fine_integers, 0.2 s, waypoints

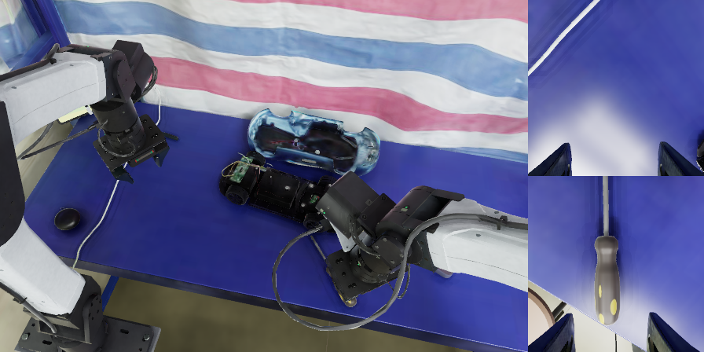R 166 -83 68, 15 10 -98, 59 -80 1, 47. L 281 310 96, 8 0 -100, 75 -66 6, 55. Camera -121 9 698, 58 11 -81, 20 -98 1
16588,-8335,6831,-29232,-9619,-2778,4653,28087,30964,9610,28224,12881,1094,5488

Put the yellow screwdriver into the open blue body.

16559,-8352,6827,-29234,-9619,-2774,4668,26353,33883,10064,28761,11901,1804,5498
